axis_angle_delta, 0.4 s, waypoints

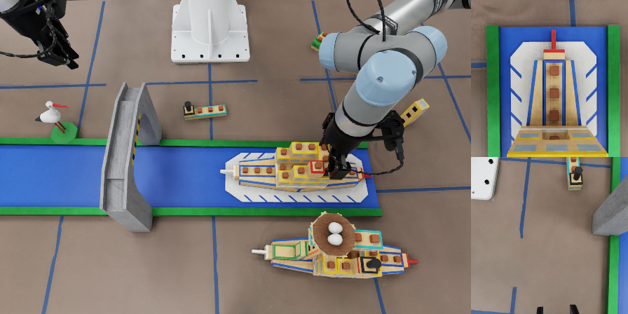R 283 -344 196, -2 26 -96, 100 8 0, 29. L 557 264 130, 0 0 -100, 100 -8 0, 77. Camera 845 -9 791, -42 7 -91, 8 100 5

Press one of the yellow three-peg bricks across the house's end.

right position: 0.0 0.0 0.0; rotation: 0.70 -0.12 0.70 0.4; gripper: 3.0
left position: 0.0 -0.1 0.0; rotation: 0.45 0.21 0.87 0.3; gripper: 8.8
